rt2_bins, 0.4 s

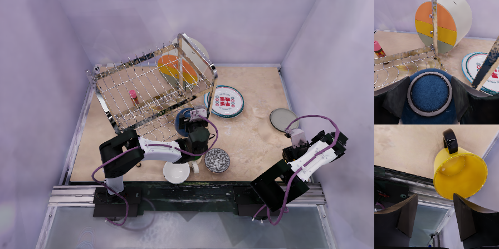R 102 -454 115, 27 2 -96, 33 -94 7, 60. L 308 -9 201, 98 20 0, 20 -98 -3, 71. Camera -172 8 955, 49 0 -87, 0 -100 0

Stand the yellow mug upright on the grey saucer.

0 132 131 102 132 130 128 80 141 138 123 128 119 130 166
